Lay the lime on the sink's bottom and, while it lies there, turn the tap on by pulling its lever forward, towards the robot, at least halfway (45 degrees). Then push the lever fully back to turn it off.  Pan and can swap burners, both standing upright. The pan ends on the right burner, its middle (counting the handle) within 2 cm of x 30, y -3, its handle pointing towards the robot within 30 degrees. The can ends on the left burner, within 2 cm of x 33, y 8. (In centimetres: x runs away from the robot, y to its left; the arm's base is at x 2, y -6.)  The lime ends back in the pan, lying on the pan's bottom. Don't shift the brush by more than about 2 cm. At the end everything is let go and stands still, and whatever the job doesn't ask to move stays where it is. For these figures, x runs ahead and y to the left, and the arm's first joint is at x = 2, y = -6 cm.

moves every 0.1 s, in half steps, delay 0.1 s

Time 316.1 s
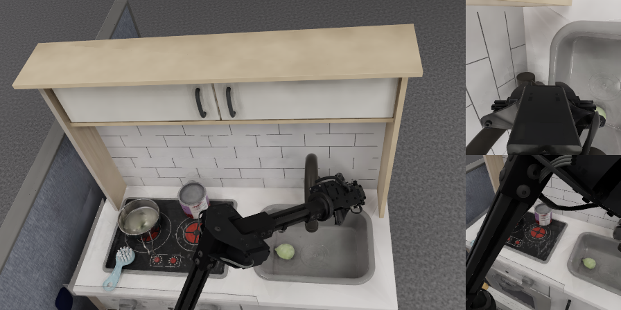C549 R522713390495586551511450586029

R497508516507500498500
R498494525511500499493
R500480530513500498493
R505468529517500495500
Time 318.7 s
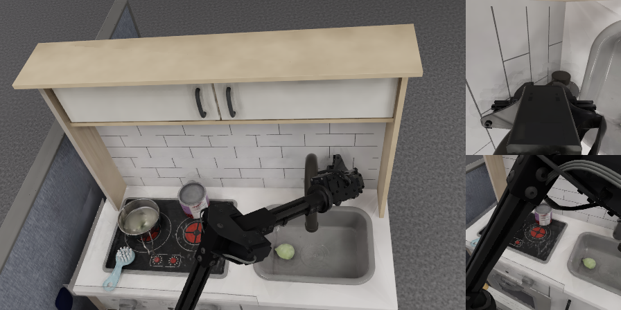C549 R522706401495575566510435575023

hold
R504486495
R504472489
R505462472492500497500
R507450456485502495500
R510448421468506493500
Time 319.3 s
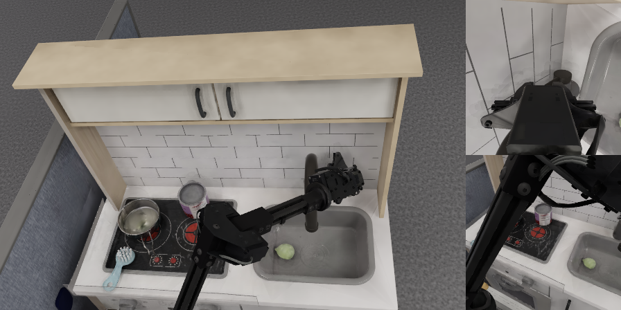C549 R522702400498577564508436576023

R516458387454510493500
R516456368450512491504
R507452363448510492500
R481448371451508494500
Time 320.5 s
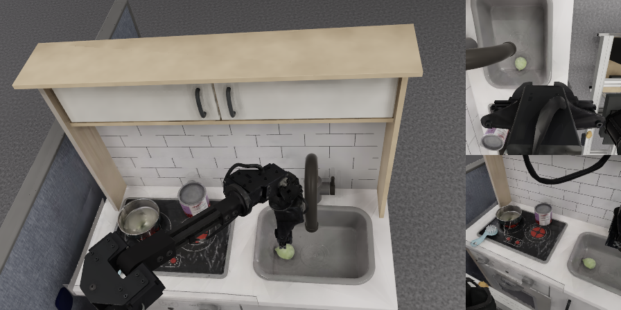C549 R493687357503600498513502599026

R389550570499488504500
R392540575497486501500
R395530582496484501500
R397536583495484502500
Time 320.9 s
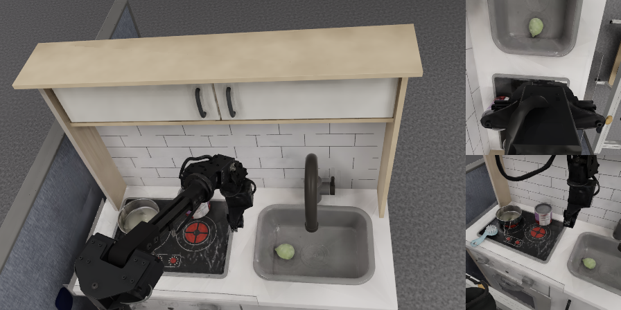C549 R471694372501600498505502600026

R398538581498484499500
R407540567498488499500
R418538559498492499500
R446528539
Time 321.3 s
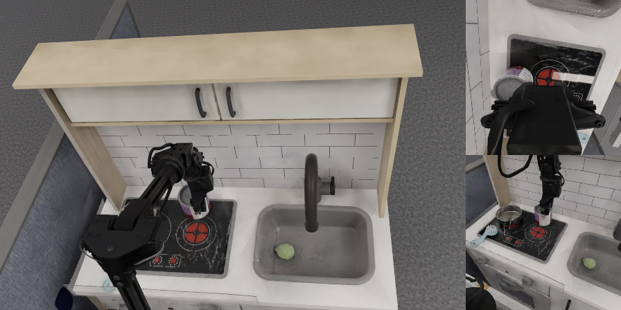C549 R451702388500600498496502600026

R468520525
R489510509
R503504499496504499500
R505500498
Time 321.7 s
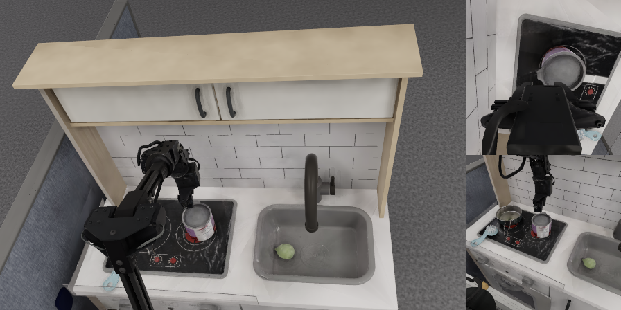C549 R445705392500600498495502600026

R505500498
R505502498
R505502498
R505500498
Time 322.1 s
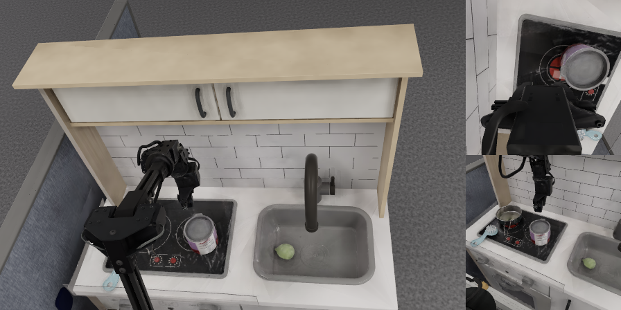C549 R445705392500600498495502600026

R505502498
R505502498
R506502496
R505502498
R506502496
R504502495
R506502496
R506500496
R506502496
R514498479498498499500
R522492461498494499500
R527492433496486499500
R535484412501482498500
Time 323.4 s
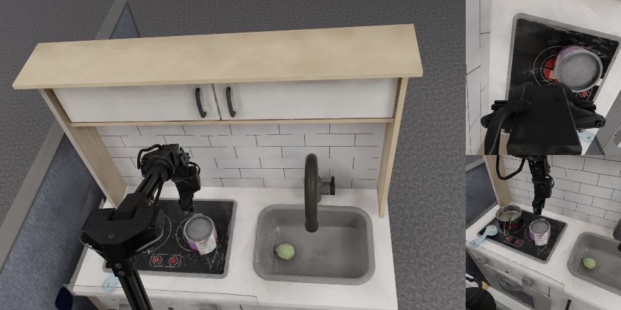C549 R446705388500600496489504599026

R533492410501486498500
R529502415498488499500
R520508441498494499500
R514510465
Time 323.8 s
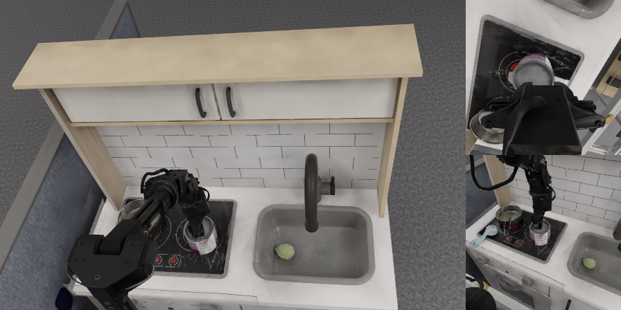C549 R451704372501600497477503597026

R505506485
R502502494498500499500
hold
R503498497
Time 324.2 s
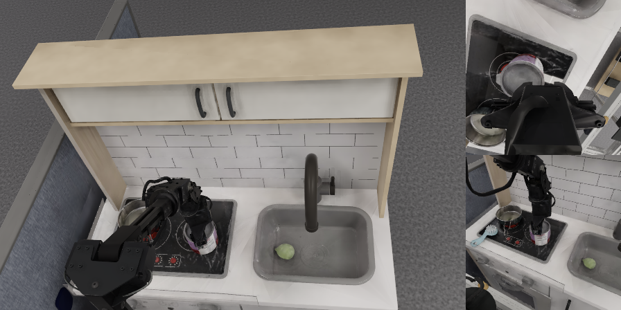C549 R452706370501600497476503597026

R503498497
hold
R503498497
R503498497
R503498497
R503498497
R503500497
R503500497
R503498497
R503498497
R503498497
R501514496
R498526495
R496534492
R498538493497502501500
R498530493
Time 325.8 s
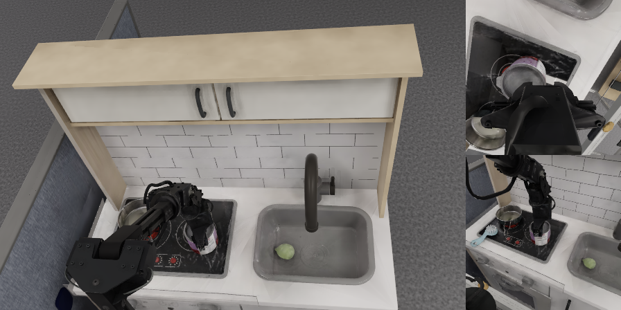C549 R452709370502600500477500597026

R496518492
R499504497498502499474
R501498498498502499474
R501498498498502499488
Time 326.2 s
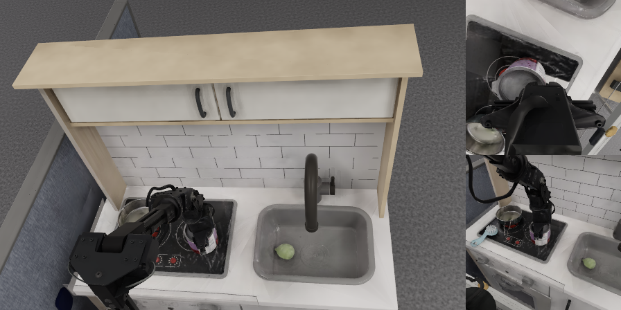C549 R452711370502600500477500597009

hold
R499502496
hold
hold
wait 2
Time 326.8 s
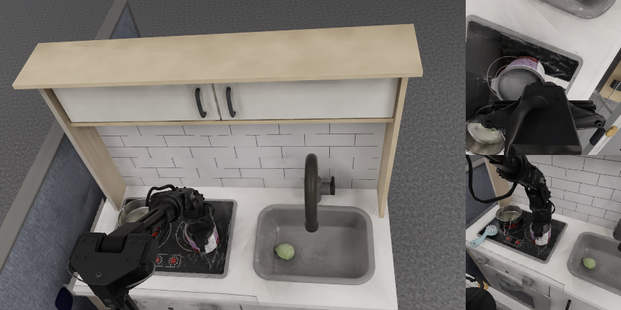C549 R452711370502600500477500597005

hold
hold
R506482500
R510464501
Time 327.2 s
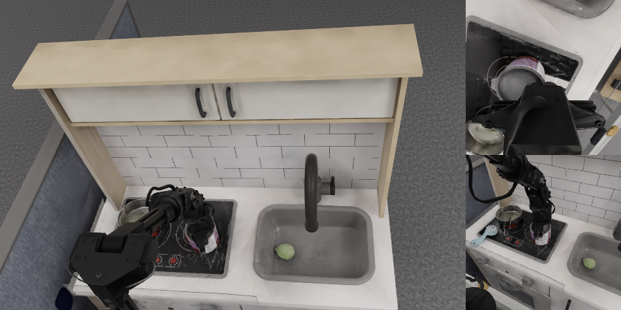C549 R452711370502600499478501598005

R518462472
R527462448
R535476436
R536496432497502501497
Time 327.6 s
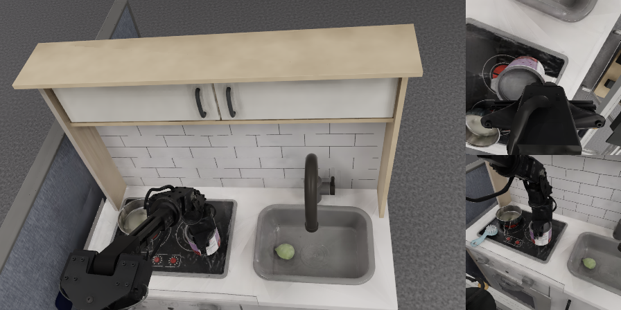C549 R455705364502600499476501597005

R527506452
R519510470
R506506487
R502500501502500501497
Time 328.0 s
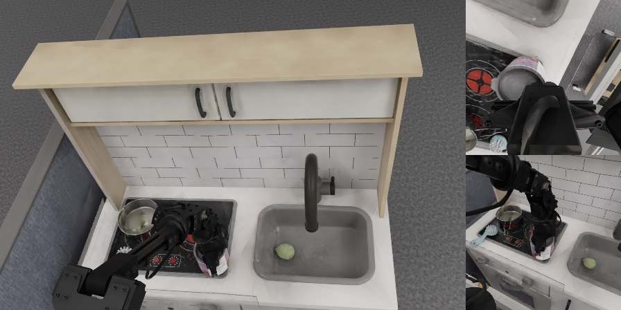C549 R459706355501600495476505597004

R501498504
R501498503
hold
R501498503
hold
R501498503
hold
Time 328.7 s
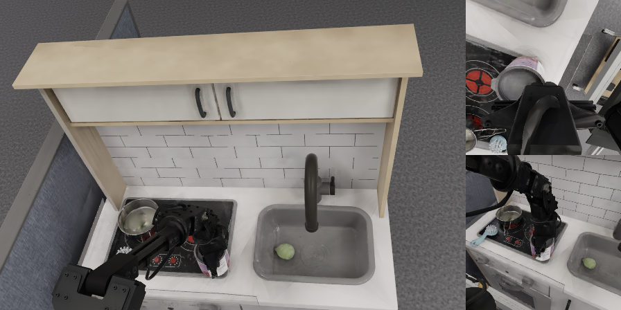C549 R459707355501600496476504597004

hold
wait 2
R498512499
R497524497
R495530496497502501497
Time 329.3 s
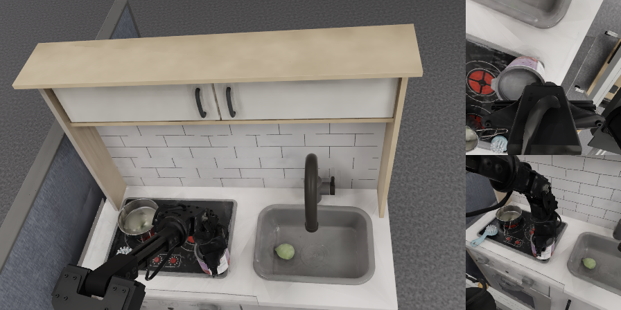C549 R459707355502600499476502597004

R494530498
R495524496
R497516497
R498506499498502499524
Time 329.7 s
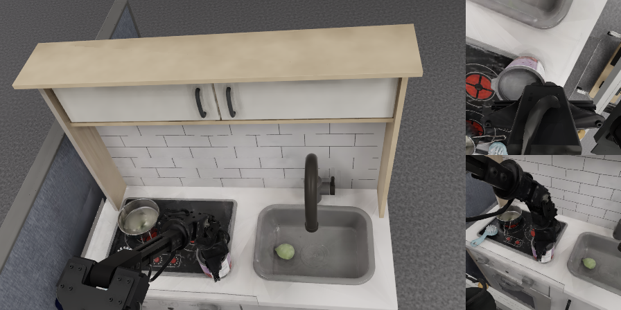C549 R459711355502600499476501597004

R501500498498502499524
R498500499498500499516
hold
hold
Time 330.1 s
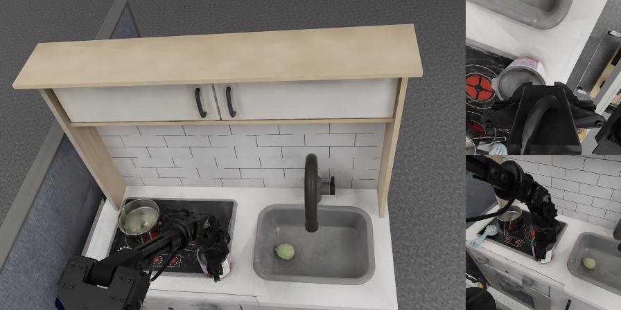C549 R459711356502600499477501597026

hold
hold
hold
R501480503
